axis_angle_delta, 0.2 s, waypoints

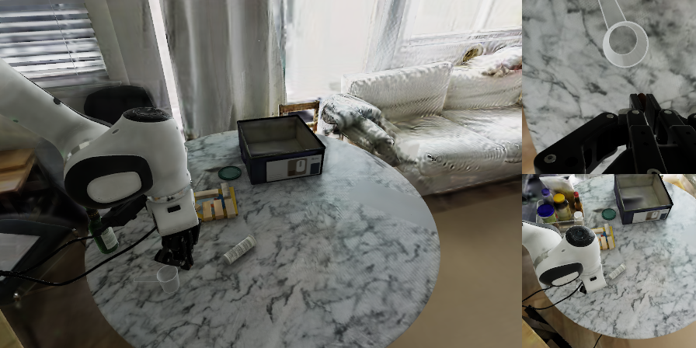R 443 -191 92, -2 0 -100, 96 29 -2, 11. Camera 230 -571 602, 65 51 -57, 60 -80 -2

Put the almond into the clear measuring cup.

position: -2.4 3.7 0.6; rotation: -0.07 -0.65 -0.76 1.2; gripper: 0.0
